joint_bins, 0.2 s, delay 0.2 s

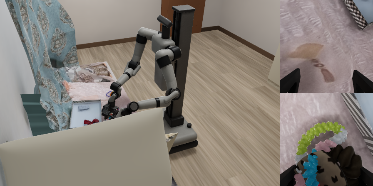R joints -13 -5 -42 -76 -5 66 -14, 503 88 33, 25 25 -94, 75 -66 2, 67. L joints 1 42 3 -105 3 38 -52, 561 298 121, 49 -42 -76, -66 -75 -1, 61. Torso joints 400. Base. Camera 787 1516 1242, -29 -77 -56, -94 35 0

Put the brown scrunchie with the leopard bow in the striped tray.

118 131 125 123 130 130 123 178 128 128 128 128 128 128 128 179 128 128 128 128
